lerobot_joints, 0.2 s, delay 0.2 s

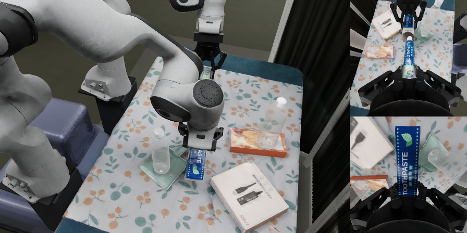R joints -6 8 27 -134 28 140 34, 459 -12 141, -11 34 -93, -98 -20 4, 51. L joints -15 -21 16 -152 -22 134 49, 416 197 228, 9 -36 -93, -98 -20 -1, 33. Camera 584 -611 903, -22 64 -74, 94 33 0
{"right_j1.pos": -5.5, "right_j2.pos": 8.3, "right_j3.pos": 26.7, "right_j4.pos": -134.2, "right_j5.pos": 27.7, "right_j6.pos": 139.7, "right_j7.pos": 33.6, "right_grip.pos": 60, "left_j1.pos": -14.9, "left_j2.pos": -21.0, "left_j3.pos": 16.2, "left_j4.pos": -151.9, "left_j5.pos": -21.7, "left_j6.pos": 134.4, "left_j7.pos": 48.9, "left_grip.pos": 39}

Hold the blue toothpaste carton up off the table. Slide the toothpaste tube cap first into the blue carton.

{"right_j1.pos": -5.5, "right_j2.pos": 8.3, "right_j3.pos": 26.7, "right_j4.pos": -134.2, "right_j5.pos": 27.7, "right_j6.pos": 139.7, "right_j7.pos": 33.6, "right_grip.pos": 60, "left_j1.pos": -18.1, "left_j2.pos": -17.8, "left_j3.pos": 14.6, "left_j4.pos": -151.8, "left_j5.pos": -26.1, "left_j6.pos": 138.5, "left_j7.pos": 47.1, "left_grip.pos": 0}
